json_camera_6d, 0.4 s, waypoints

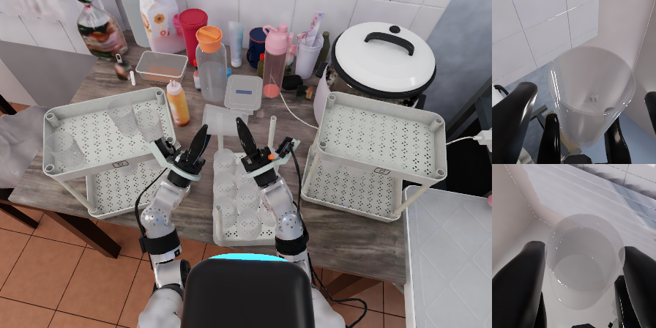R -12 -79 643, -45 -89 -6, -3 -6 100, 49. L -79 -73 644, 49 -85 -17, -1 19 -98, 73. Camera 907, 2 -51 -86
{"right": {"position": [-0.012, -0.079, 0.643], "rotation": [0.894, -0.449, -0.002, -0.027, -0.057, 0.998], "gripper": 0.049}, "left": {"position": [-0.079, -0.073, 0.644], "rotation": [-0.869, -0.487, -0.084, -0.009, 0.185, -0.983], "gripper": 0.073}}

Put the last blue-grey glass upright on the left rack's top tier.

{"right": {"position": [-0.012, -0.079, 0.644], "rotation": [0.894, -0.449, -0.002, -0.027, -0.057, 0.998], "gripper": 0.036}, "left": {"position": [-0.067, -0.085, 0.645], "rotation": [-0.871, -0.485, -0.084, -0.005, 0.178, -0.984], "gripper": 0.071}}
